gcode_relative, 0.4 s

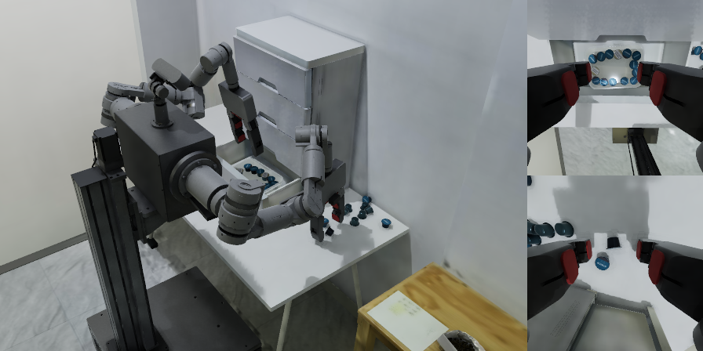R 544 -201 40, 14 2 -99, -97 -17 -15, 106. L 470 229 232, 23 1 -97, -5 -100 -2, 106. Camera -550 -1267 1316, 49 67 -56, 81 -59 0

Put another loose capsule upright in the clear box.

T1 G91 G1 X1.2 Y0.8 Z-8.4 A0.1 B0.1 C-0.2 S91.3
T2 G91 G1 X0.0 Y0.0 Z0.0 A0.0 B0.0 C0.0 S105.9
